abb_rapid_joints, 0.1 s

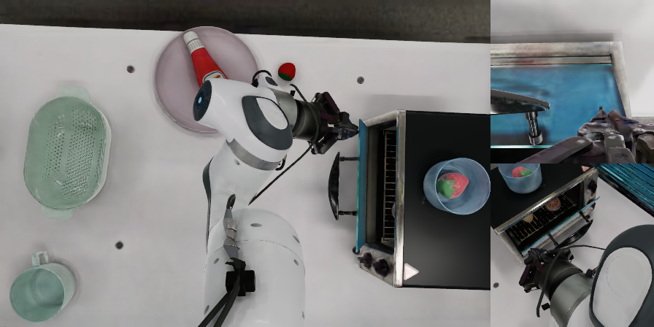R joints 3 35 -5 -105 -62 118 -45, 610 -236 164, -1 -80 -61, 100 -3 2, 0. Camera 499 29 1055, 4 -3 -100, 2 -100 3
MoveAbsJ [3.4,35.2,-5.4,-105.3,-62.4,117.9,-44.9], vmax, fine, tool0;
g_MoveTo 0.0;

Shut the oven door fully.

MoveAbsJ [0.0,33.8,-7.4,-106.1,-64.7,121.1,-49.1], vmax, fine, tool0;
g_MoveTo 0.3;
